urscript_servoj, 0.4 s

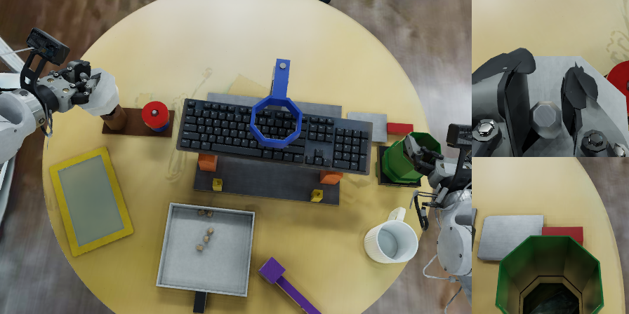R joints -69 -28 61 -108 -30 25 17, 549 -330 223, 93 7 -37, 8 -100 0, 114. L joints 59 -35 -65 -78 33 -21 -24, 584 389 212, 80 -36 -49, -41 -91 0, 14. Camera 221 22 918, 31 5 -95, 16 -99 0
servoj([-1.2071, -0.4935, 1.0562, -1.8816, -0.5196, 0.4443, 0.3010]) # right
rq_move(14) # right
servoj([1.0369, -0.6148, -1.1423, -1.3675, 0.5714, -0.3652, -0.4189]) # left
rq_move(225) # left

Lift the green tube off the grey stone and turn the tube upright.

rq_move(12) # right
servoj([1.0439, -0.6318, -1.1288, -1.3445, 0.5933, -0.3722, -0.3931]) # left
rq_move(255) # left
